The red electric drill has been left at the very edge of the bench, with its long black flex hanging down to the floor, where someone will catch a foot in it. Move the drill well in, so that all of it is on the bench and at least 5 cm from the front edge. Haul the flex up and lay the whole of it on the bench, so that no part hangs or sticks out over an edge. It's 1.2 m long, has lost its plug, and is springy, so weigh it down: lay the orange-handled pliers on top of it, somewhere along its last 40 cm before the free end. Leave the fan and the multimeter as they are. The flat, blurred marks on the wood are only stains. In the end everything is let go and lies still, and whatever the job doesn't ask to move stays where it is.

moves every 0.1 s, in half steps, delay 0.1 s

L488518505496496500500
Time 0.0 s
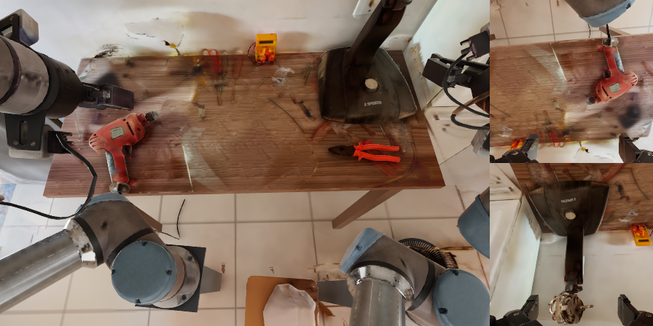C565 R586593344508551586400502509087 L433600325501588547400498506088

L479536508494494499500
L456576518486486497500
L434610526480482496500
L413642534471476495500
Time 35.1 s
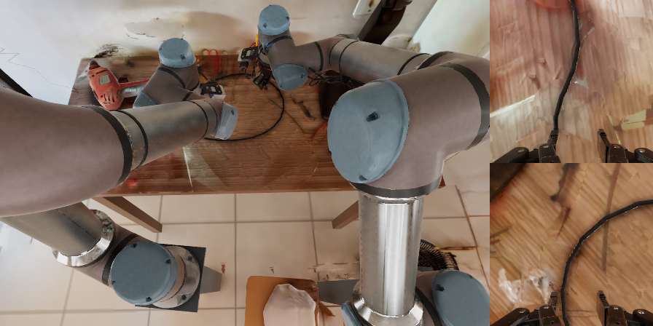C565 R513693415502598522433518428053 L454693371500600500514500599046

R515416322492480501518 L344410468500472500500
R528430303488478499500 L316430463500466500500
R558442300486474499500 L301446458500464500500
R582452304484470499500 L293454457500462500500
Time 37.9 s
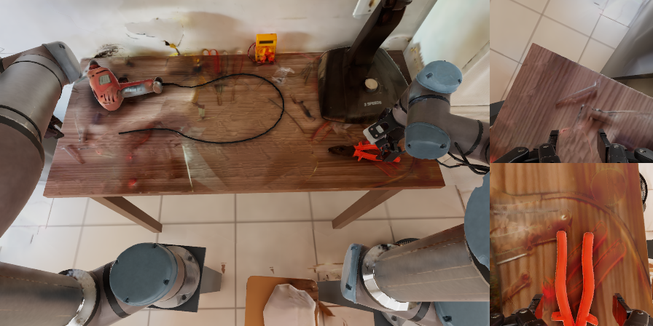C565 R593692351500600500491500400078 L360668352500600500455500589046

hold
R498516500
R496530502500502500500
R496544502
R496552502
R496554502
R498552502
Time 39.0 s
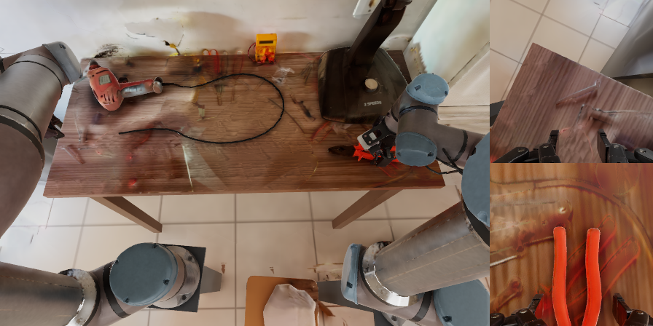C565 R593702351500600500490500400078 L360668352500600500455500589046

R498504500500502500460
R500498500
R500496500500500500460
R500494500500500500460
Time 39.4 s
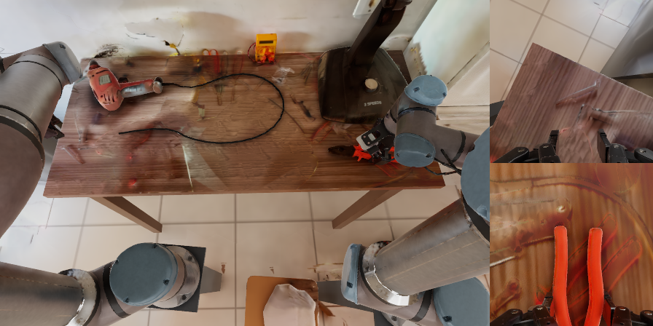C565 R593703351500600500489500401055 L360668352500600500455500589046

R500494500500500500460
R500492500500500500460
R500478502
R500464502
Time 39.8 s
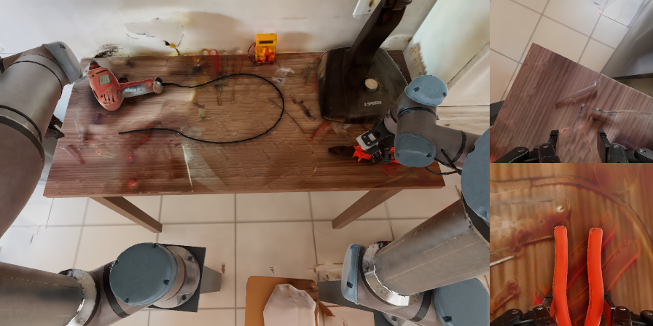C565 R593702351500600499489499401055 L360668352500600500455500589046

R500450504
R500440504
R500450502
R500464502
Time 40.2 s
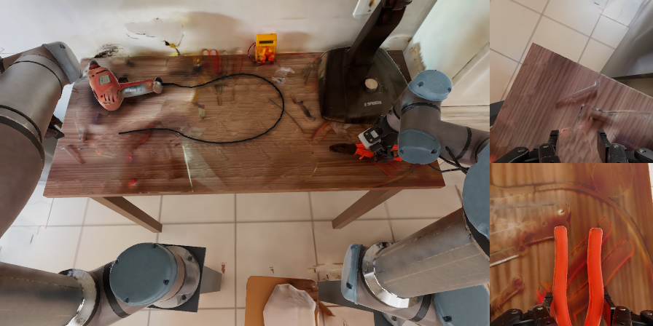C565 R593698351500600499489499401055 L360668352500600500455500589046

R500476502
R500486502
R500492502
R500494502
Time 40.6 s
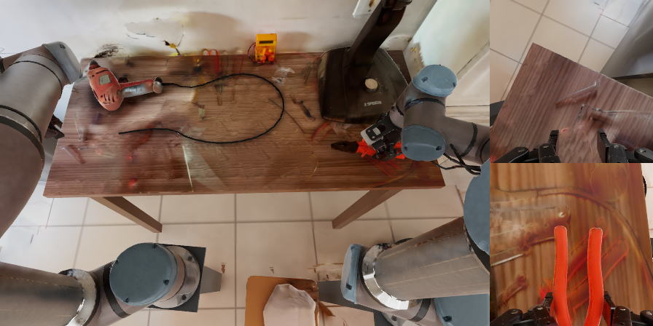C565 R593695351500600499489499401055 L360668352500600500455500589046

R500496502
R500496502
hold
hold
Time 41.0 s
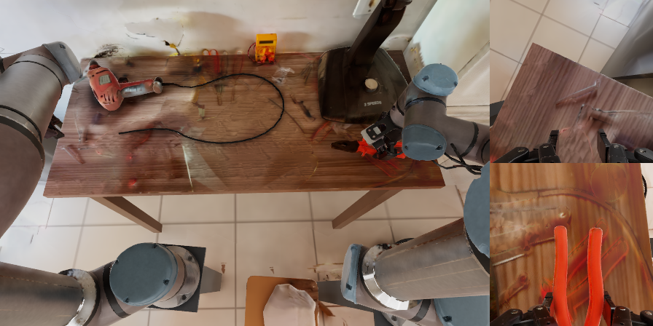C565 R593694351500600500489500401055 L360668352500600500455500589046

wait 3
R482492500500502500490
R464482499500506500490
R422464501500514498490
R388448500500522498490
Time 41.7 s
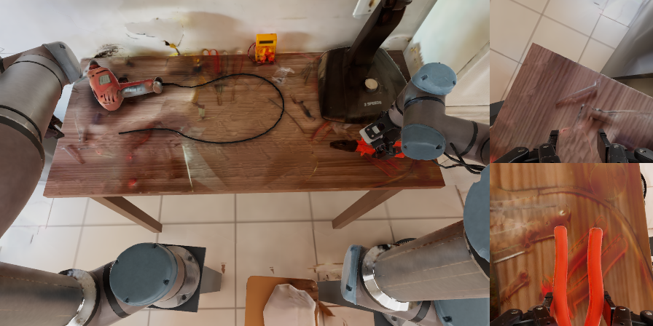C565 R591693351500600500488500401055 L360668352500600500455500589046

R348448504500536498490
R318452505500550500490
R298464509500564500490
R286476510500574500490
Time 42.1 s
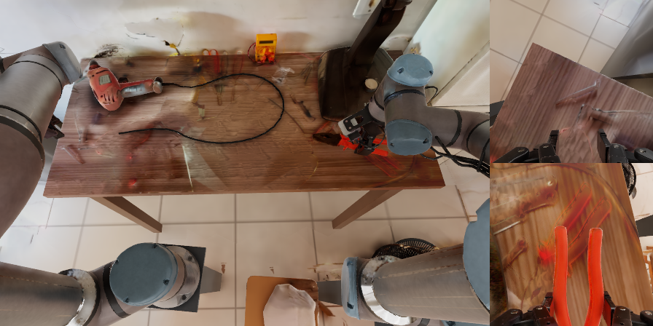C565 R572686352500600500472500404055 L360668352500600500455500589046

R280486509500580500490
R276492509500582500490
R273496505500582500490
R273498503500582500490
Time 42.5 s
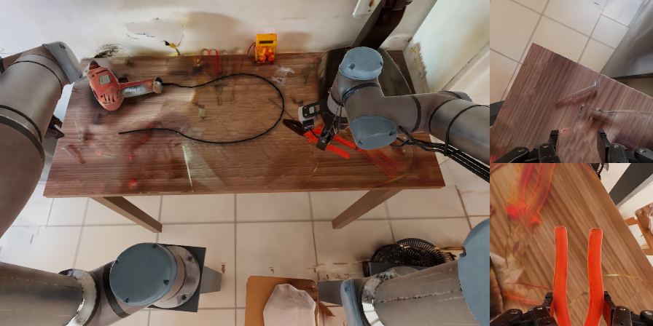C565 R546685354500600500442500418055 L360668352500600500455500589046

R273500499500580500490
R273500495500578500490
R272500491500576500490
R274502489500576500490
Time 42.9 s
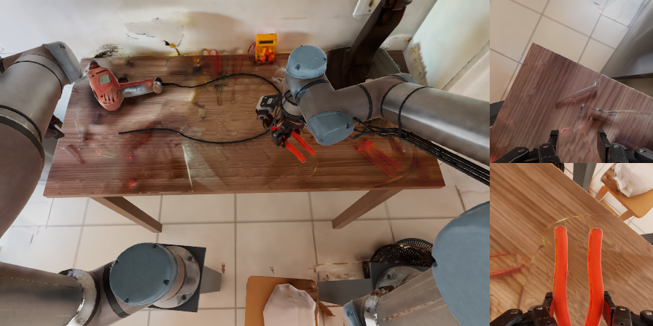C565 R522684354500600500421500439055 L360668352500600500455500589046

R274502487498576500490
R274504487498576500490
R274504487498574500490
R274504485500574500490
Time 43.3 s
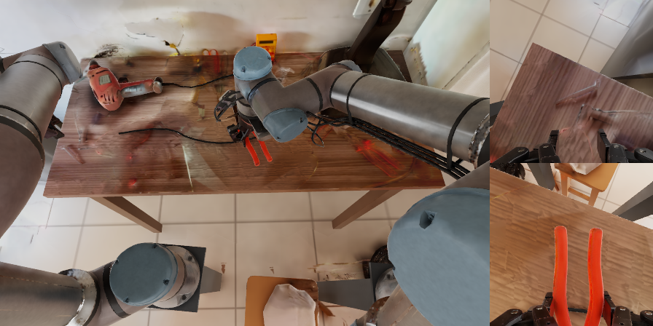C565 R495684353500600500406500466055 L360668352500600500455500589046

R288508486500568500490
R302510486500564500490
R340528489500552500490
R377542491500540500490
